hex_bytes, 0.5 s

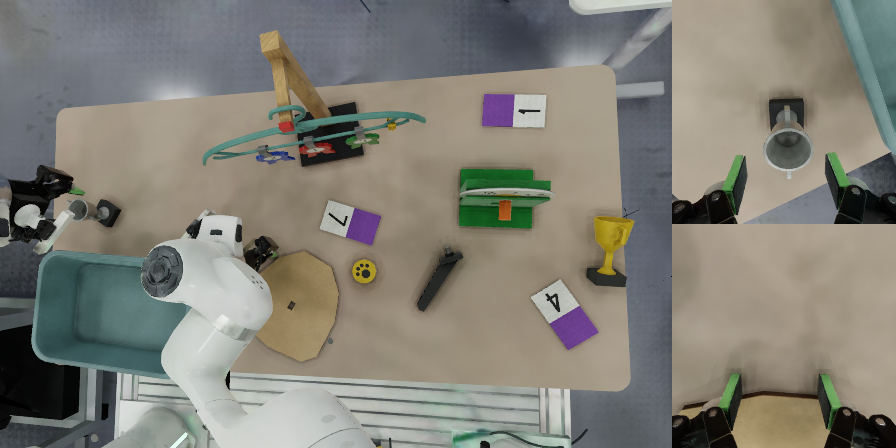R -326 852 -35, 0 100 0, 72 0 69, 70. L -690 748 83, 0 100 0, -51 0 -86, 70. Camera 860, -19 98 6, 98 19 0

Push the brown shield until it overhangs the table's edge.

80280380980080380030F7FA7FF712800800800300
